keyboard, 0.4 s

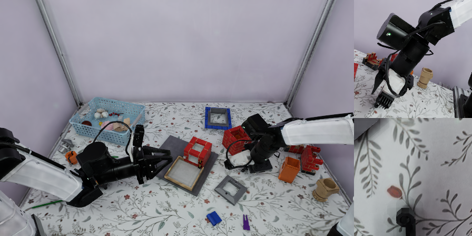R 269 641 485, -5 96 28, -18 -28 94, 44. L -33 461 382, 97 -9 24, 20 -32 -93, 33. Camera 678, 0 64 77, 100 1 0

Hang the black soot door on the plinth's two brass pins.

R> x5
